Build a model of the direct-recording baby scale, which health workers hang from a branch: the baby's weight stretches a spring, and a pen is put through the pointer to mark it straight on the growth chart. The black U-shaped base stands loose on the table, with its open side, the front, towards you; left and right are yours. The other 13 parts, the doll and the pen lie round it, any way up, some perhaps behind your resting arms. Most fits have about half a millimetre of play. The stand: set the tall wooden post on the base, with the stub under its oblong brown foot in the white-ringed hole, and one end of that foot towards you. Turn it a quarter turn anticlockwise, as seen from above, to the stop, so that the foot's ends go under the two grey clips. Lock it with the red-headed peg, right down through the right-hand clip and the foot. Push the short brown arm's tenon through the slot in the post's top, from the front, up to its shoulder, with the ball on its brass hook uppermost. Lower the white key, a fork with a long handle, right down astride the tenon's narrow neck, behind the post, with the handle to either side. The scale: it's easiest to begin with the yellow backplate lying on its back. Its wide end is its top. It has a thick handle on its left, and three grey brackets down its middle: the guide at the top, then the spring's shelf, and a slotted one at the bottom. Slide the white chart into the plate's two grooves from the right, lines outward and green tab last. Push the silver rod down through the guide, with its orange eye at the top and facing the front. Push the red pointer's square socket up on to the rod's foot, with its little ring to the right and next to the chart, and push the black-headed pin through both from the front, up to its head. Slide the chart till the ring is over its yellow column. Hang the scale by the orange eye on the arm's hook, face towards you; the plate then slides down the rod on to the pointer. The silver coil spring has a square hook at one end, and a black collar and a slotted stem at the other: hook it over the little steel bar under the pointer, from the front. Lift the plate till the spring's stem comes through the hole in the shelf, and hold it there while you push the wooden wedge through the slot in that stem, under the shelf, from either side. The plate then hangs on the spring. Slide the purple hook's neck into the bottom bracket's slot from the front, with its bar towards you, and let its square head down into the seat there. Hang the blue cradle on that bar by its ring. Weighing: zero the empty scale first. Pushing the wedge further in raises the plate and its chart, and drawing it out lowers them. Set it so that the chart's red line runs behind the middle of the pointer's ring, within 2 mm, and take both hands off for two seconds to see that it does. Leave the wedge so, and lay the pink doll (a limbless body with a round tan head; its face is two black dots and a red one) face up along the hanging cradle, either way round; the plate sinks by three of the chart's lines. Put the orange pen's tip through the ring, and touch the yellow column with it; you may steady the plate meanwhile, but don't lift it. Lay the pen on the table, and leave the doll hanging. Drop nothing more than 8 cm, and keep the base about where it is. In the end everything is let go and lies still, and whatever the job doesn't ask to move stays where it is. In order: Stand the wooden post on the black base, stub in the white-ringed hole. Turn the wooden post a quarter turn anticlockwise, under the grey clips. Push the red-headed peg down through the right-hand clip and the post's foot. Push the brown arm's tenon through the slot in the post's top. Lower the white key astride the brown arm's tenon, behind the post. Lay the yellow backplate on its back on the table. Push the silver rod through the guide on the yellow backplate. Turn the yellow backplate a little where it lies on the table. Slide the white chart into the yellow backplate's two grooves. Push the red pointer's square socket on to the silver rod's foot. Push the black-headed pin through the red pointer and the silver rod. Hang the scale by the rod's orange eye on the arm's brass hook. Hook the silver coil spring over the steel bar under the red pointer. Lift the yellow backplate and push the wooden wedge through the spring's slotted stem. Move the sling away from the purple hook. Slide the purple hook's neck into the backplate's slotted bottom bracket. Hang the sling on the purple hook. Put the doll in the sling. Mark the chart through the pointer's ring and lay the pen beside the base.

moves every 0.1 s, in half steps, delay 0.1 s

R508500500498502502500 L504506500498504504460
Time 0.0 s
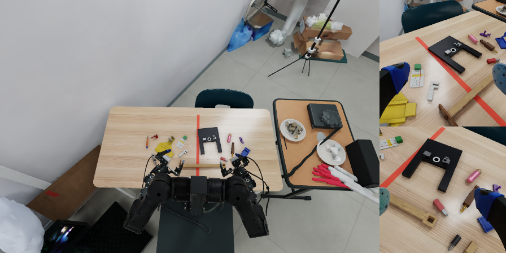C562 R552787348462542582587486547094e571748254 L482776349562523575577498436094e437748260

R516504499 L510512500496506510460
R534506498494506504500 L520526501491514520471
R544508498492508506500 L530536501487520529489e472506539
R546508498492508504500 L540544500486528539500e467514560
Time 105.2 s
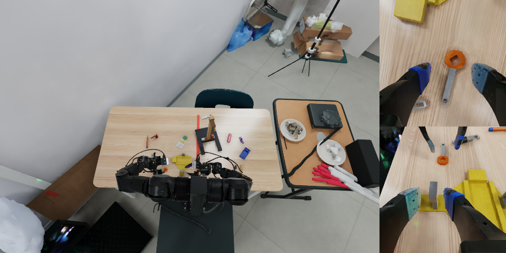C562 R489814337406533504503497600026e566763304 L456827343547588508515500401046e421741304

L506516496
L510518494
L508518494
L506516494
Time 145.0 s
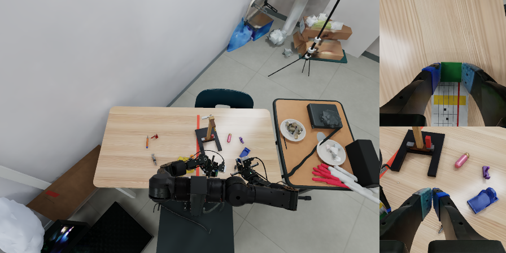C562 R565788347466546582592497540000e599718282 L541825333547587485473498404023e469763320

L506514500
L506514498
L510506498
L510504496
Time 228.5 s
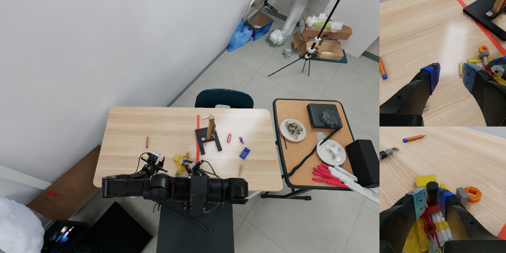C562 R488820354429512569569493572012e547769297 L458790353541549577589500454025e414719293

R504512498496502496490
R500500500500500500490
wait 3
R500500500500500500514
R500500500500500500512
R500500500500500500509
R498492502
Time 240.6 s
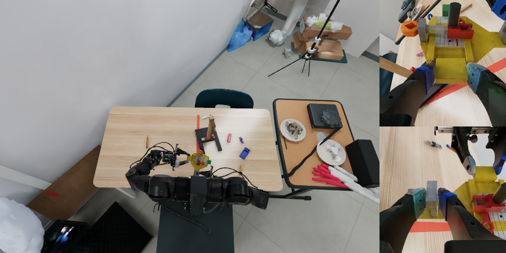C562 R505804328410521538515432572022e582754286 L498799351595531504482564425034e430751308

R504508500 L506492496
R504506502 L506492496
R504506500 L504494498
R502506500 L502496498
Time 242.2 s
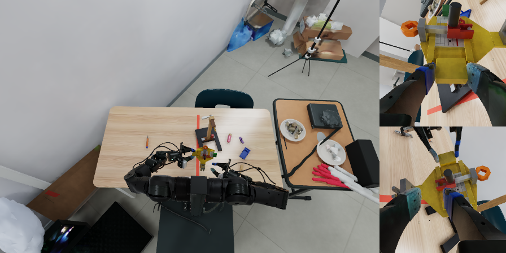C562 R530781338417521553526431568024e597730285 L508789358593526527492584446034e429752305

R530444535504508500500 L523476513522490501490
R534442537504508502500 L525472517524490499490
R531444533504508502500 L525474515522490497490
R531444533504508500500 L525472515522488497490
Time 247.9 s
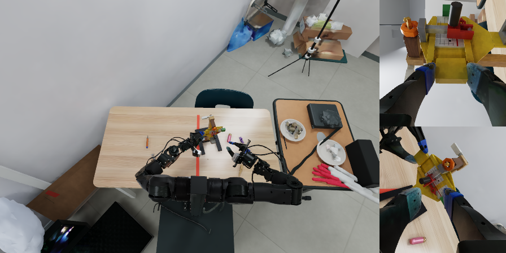C562 R547754355427517566537428559024e599707286 L519771380583502556501600493034e440759311

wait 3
L502504498
L502506496
L502510494
L500512494
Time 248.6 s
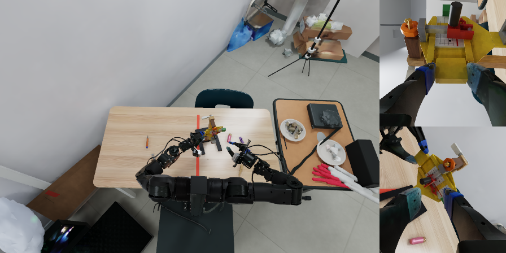C562 R547754355427517566537428559024e599707286 L519771380583501556502600494034e441759311

L500522494
L500528494
L502530494
L500528494
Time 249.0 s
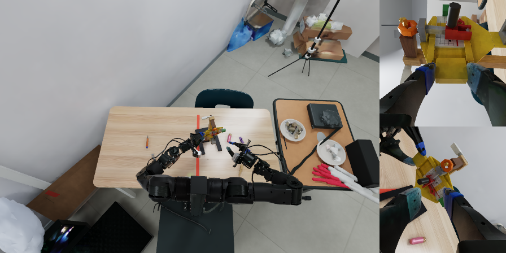C562 R547754355427517566537428559024e599707286 L519774380583501556503600495034e442760311

L500526494
L500526494
L502524494
L500526494
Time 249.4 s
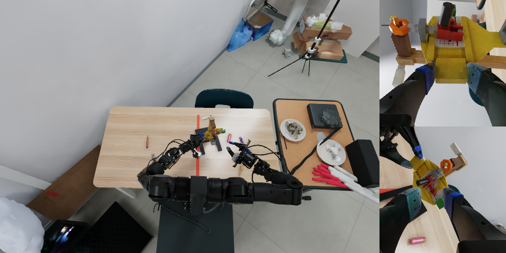C562 R547754355427517566537428559024e599707286 L520776380583500556503600495034e443760311

L500524494
L500518494
L500514494
L498514494
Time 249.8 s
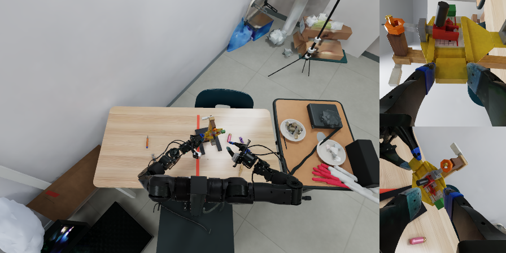C562 R547754355427517566537428559024e599707286 L520778380583500556503600495034e443761311

L498514496
L500512496
L500508496
hold
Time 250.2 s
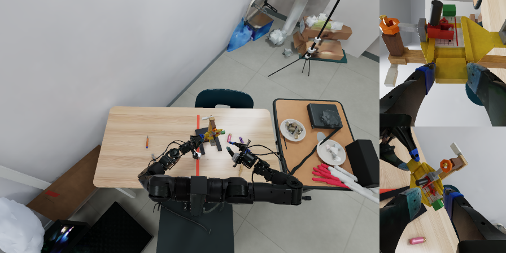C562 R547754355427517566537428559024e599707286 L519780379583502556502600494034e443761310

hold
hold
hold
L500500500500500500524
L500500500500500500524
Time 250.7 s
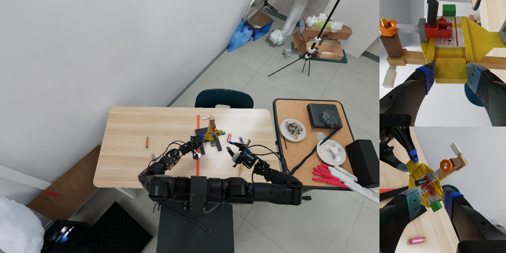C562 R547754355427517566537428559024e599707286 L520780379583502555502600494037e443761310

L500500500500500500520
hold
hold
hold
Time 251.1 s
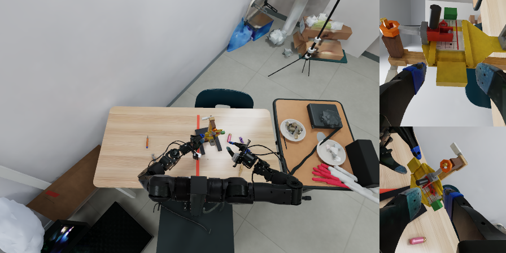C562 R547754355427517566537428559024e599707286 L520779379583501555502600494056e443761310

hold
L490502494
L481500489
L463502478
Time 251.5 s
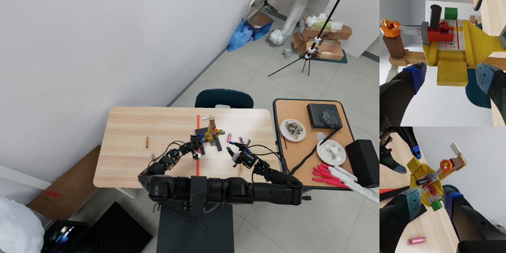C562 R547754355427517566537428559024e599707286 L517779377583501555502600494056e440760308

L449500468
L435510469483486489524
L427516471467472479524
L427524473457464474513
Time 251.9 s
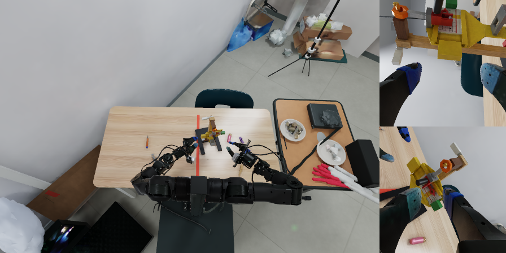C562 R547754355427517566537428559024e599707286 L506781372577502563511598483078e434758301

L425522479455460472500
L427522479455458472500
L427522479455458472500
L427522477453458472500
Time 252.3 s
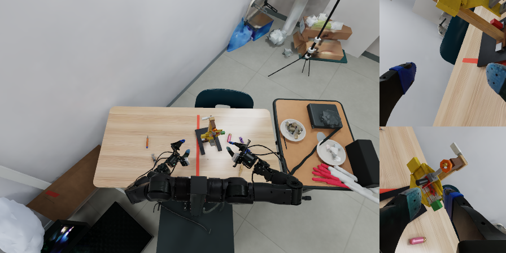C562 R547754355427517566537428559024e599707286 L488787367553515584544579458080e428753289

L425522479453458472500
L427522479455458472500
L427522479455458472500e486474463
L429520479455458472500e486472467
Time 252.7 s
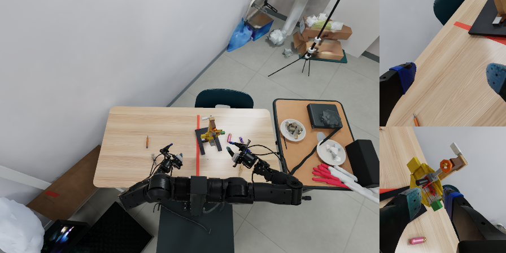C562 R547754355427517566537428559024e599707286 L474792364533533589570555454080e425748283

L427520479455458472500
L429520479455460472500
L429520479455460472500
L441516483463466478500
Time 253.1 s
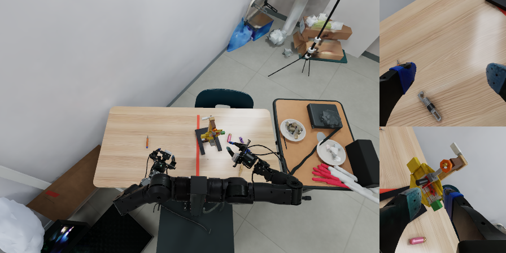C562 R547754355427517566537428559024e599707286 L459797359515558580592522467080e422743279

L451514486469474481500
L461512488475480485500
L464510492479482489500
L472510491484486491500
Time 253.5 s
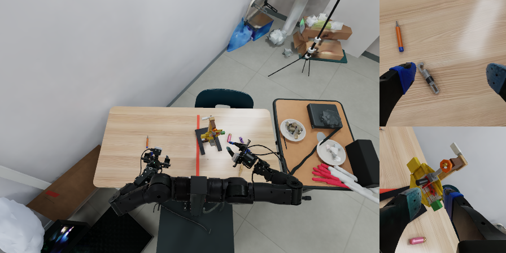C562 R547754355427517566537428559024e599707286 L451799356511570570598504481080e420739278

L476508495486488495500
L484508495490492496500
L488504499494494498500
L492502498
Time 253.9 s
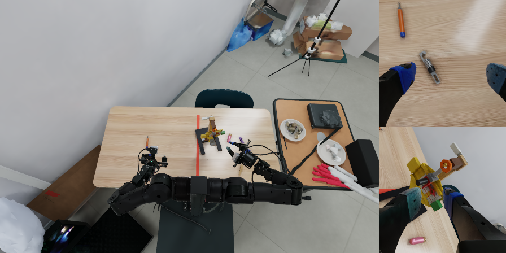C562 R547754355427517566537428559024e599707286 L448800355509575566599500487080e420738278

L496502498
hold
hold
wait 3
L492518492492486498462
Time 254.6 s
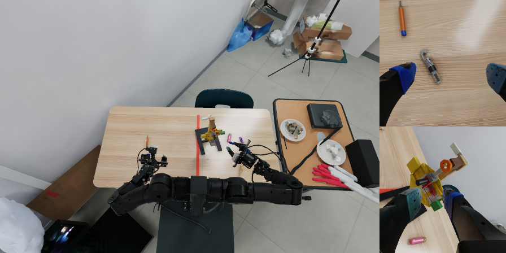C562 R547754355427517566537428559024e599707286 L448800355509575565599500487080e420739278

L487536487486472497462
L491542486486466495475
L493540488486466495493
L494540490486466495500
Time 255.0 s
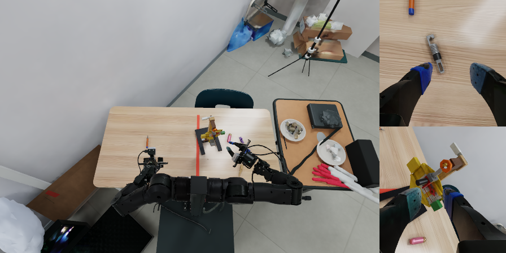C562 R547754355427517566537428559024e599707286 L444809351494583556599498513042e424745278

L494538490486468497500
L498524494492480498500e532538493
L498518498496484498500e536536488
L496520496494480496500
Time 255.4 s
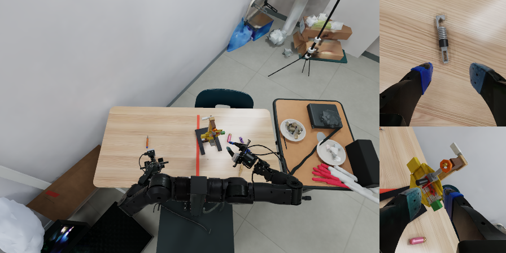C562 R547754355427517566537428559024e599707286 L444814349488586549596498527042e428751278

L494522494492482496500
L496514502496486498500
L500514504498492498500e532526495
L504514506e536526490
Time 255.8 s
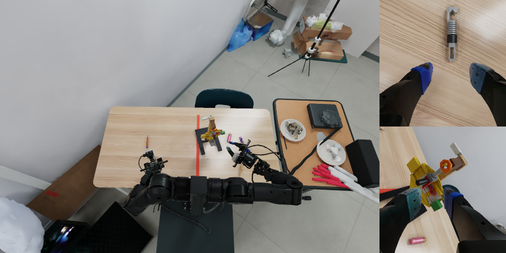C562 R547754355427517566537428559024e599707286 L442818348484589543593499536042e432755277

L502514506
L498514506
L500510508
L502504508e520514497
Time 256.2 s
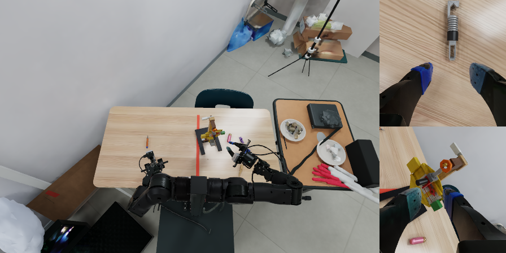C562 R547754355427517566537428559024e599707286 L442821348485589542593498538042e436758277

L504498508e518512495
L504498506
L502498504
L502498504
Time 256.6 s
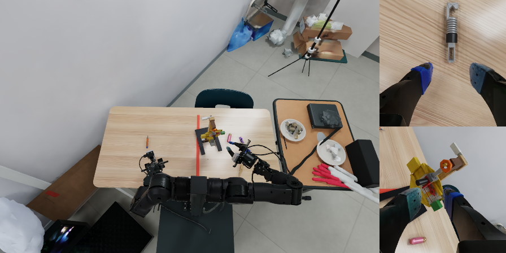C562 R547754355427517566537428559024e599707286 L443821349485589543593498537042e438759276

L502498504
L502498504
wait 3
L498512506500500500482
L498526510500500500482
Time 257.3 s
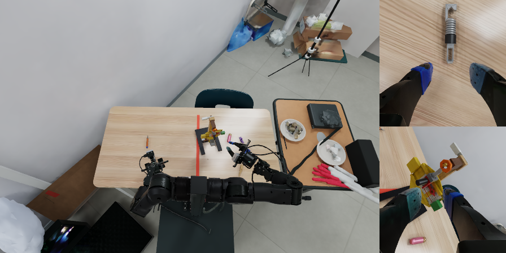C562 R547754355427517566537428559024e599707286 L442822350485589544593497537030e439760277

L496520504500498500490
L498520502e522514499
L498522504e526516501
L498522502
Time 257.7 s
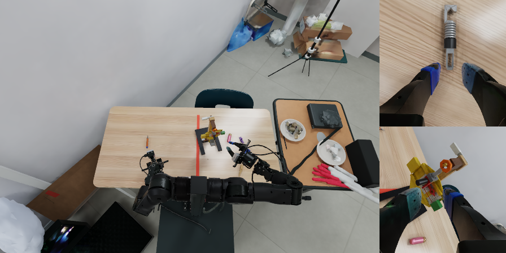C562 R547754355427517566537428559024e599707286 L443826351485589544593497537024e442762278

L496512500
L496510502
L498514504
L498516504
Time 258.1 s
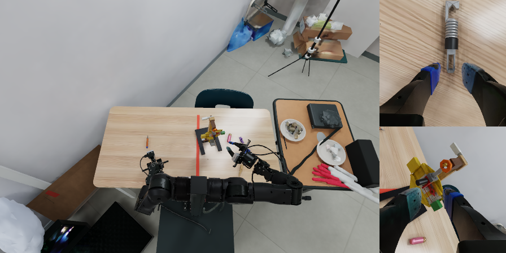C562 R547754355427517566537428559024e599707286 L442829352485589543592497538024e444763279

L498516502
L500512502e516508501
L500508500500500500476e514506497
L500504498500500500476
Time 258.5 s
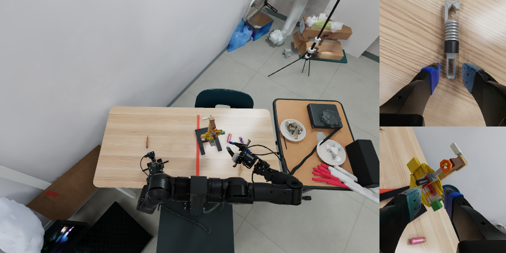C562 R547754355427517566537428559024e599707286 L442831352485589544593497538011e445764279

L498502498500500500490
L498502498500500500492
L498502498498500500492
L498502496498500500492
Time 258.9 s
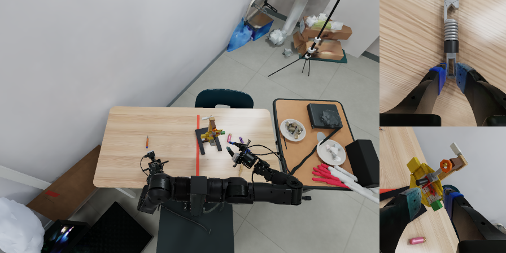C562 R547754355427517566537428559024e599707286 L442831352485589544593497537010e446764279

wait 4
R494506498504494498521 L500490500
R488514497508490494521 L500478500
R476528493513478485511 L504456500502506502492
R468540491519470479500 L508440502506512502492
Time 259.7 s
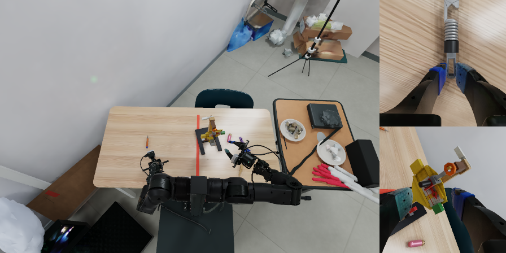C562 R544757354422518560526423558044e599713286 L443827352486589544593497536010e444763278

R460552494527460473500 L528452503514536501492
R452562490531452467500 L546470504520558503492
R448566490533450467500 L554484498522568505492
R444568491533448467500 L558484497522570505492
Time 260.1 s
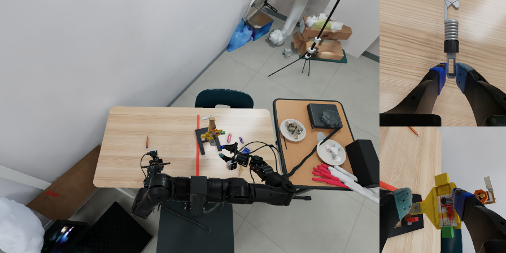C562 R534770351411529536488410543045e597728289 L450820353502582557600496502010e438758274

R443570489533448467500 L556484495522570505492
R441572485533446467500 L558482495522570503492
R449562486527452469500 L556486493522568505492e475482513
R456552490523460473500 L554488494522568505492e479488521
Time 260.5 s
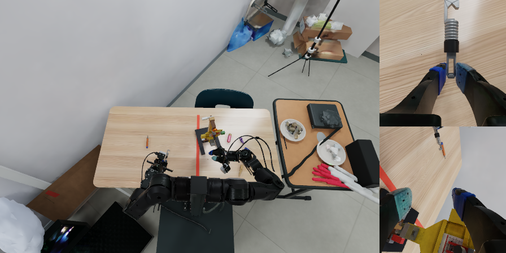C562 R522786348413548508452413507045e591742298 L463816352534571562585505447010e431753276

R466542492519468479500 L554486496520568503492
R469534489513474483500 L552482504522568505492
R478528493511480487500 L552482504524568505492
R482522493510482492500 L554484500522568503492
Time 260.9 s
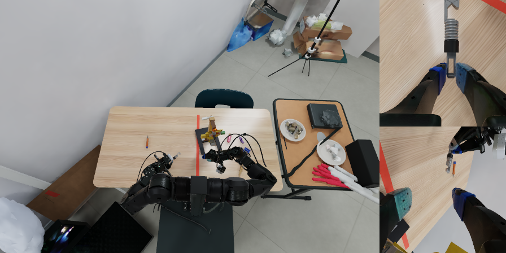C562 R517792347418557500443418491045e588745303 L473813352558564551554517417010e428752282

R490516494506488492500 L552484500522568505492
R492510496504492494500 L552482502524568505492
R496506498 L552482502524568503492e495494574
R498504496 L550482502522568503492e502492580
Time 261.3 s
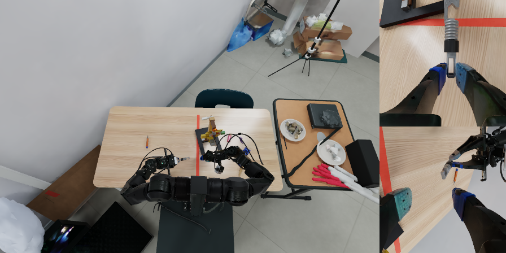C562 R516794346420560497441421484045e586746305 L484810352576559527507533406010e428752294

L548484502522568505492
L552482504524566503492
L558480501524568501492
L554482502522568503492
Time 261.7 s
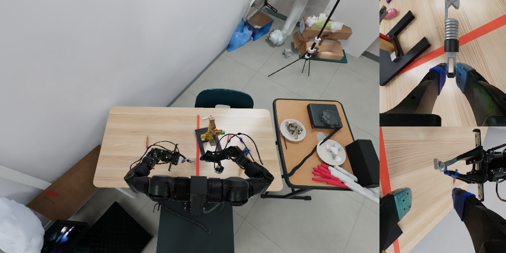C562 R516794346420560497441421484045e586746305 L496807352579560493456549425010e432751311

L548482504520558503492
L542484504518550503492e535482566
Re504490508 L532490501514540501492e530484553
Re504490508 L524492501512534501492
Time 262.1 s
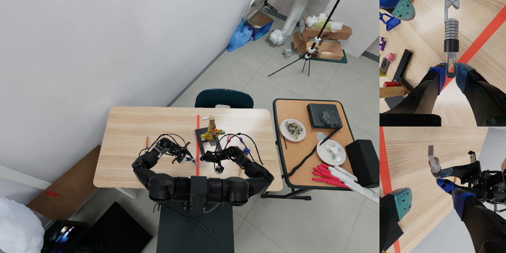C562 R515794346421561496441421484045e586746305 L503805352573563475435555448010e438750322

L518494499508526502492
L516492501506522502492
L512494501506514500492
L510496502504510500492
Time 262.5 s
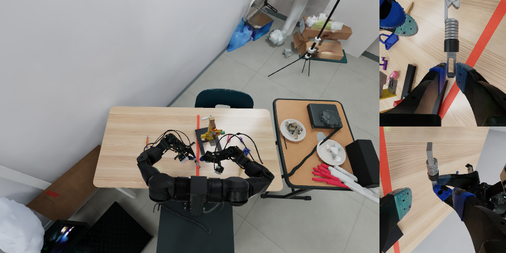C562 R516794346421561496440421484045e586746306 L506804352568566468427557461010e442748327

L504500498502506500492
L504496500e506508498
Le504508496
L506496498
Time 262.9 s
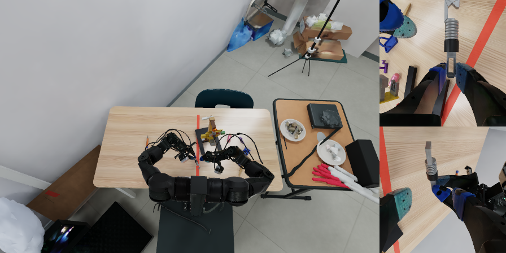C562 R516794346421561496440421484045e586745306 L506804353567567468426557463010e443749328

L506500494
L504498498
hold
hold
